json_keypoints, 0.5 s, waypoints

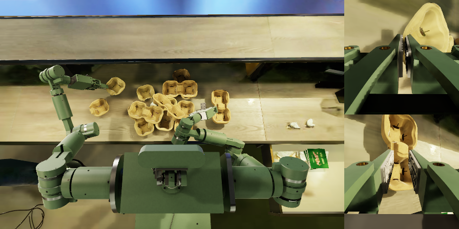R 405 -227 153, 48 -48 -73, -2 -84 54, 20. L 568 398 111, 26 -54 -80, 12 -80 58, 3. Camera -40 -5 1270, 35 0 -94, 0 -100 -1
{"right": {"points": [347.3, -169.0, 241.1, 405.1, -209.8, 142.1, 404.1, -243.9, 163.9]}, "left": {"points": [537.0, 463.4, 206.8, 569.3, 389.3, 117.4, 566.7, 407.5, 104.2]}}

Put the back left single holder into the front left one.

{"right": {"points": [347.3, -168.9, 241.2, 405.1, -209.0, 141.7, 404.1, -244.6, 164.4]}, "left": {"points": [504.6, 525.5, 202.2, 516.7, 448.2, 110.4, 518.7, 466.2, 98.2]}}
